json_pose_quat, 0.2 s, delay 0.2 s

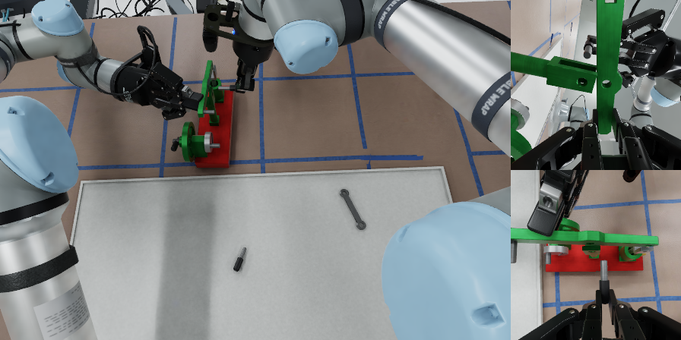R 658 38 154, 1 25 -97, 100 -6 0, 12. L 602 124 181, -38 -92 8, 25 -2 97, 20. Camera 176 -4 792, 41 2 -91, -2 -100 -4
{"right": {"position": [0.658, 0.038, 0.154], "rotation": [0.086, -0.722, -0.681, -0.091], "gripper": 0.012}, "left": {"position": [0.602, 0.124, 0.181], "rotation": [0.698, 0.677, -0.050, -0.227], "gripper": 0.020}}

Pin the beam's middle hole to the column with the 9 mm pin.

{"right": {"gripper": 0.000}, "left": {"position": [0.603, 0.125, 0.177], "rotation": [0.699, 0.676, -0.050, -0.228], "gripper": 0.000}}
